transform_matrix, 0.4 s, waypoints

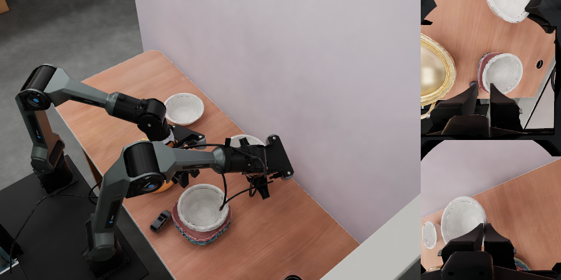R 440 -219 104, 35 30 -89, -22 -89 -39, 8. L 247 -140 137, 7 -29 -95, 25 -92 30, 25. Camera -38 -667 1086, 36 49 -79, 81 -59 0
right matrix: 0.910 -0.219 0.352 0.440 -0.332 -0.894 0.302 -0.219 0.248 -0.392 -0.886 0.104; gripper: 0.008
left matrix: 0.965 0.252 0.073 0.247 0.262 -0.920 -0.290 -0.140 -0.006 0.299 -0.954 0.137; gripper: 0.025

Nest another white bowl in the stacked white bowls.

right matrix: 0.908 -0.218 0.359 0.439 -0.332 -0.895 0.297 -0.220 0.257 -0.389 -0.885 0.108; gripper: 0.006
left matrix: 0.962 0.261 0.078 0.248 0.273 -0.918 -0.288 -0.138 -0.004 0.299 -0.954 0.139
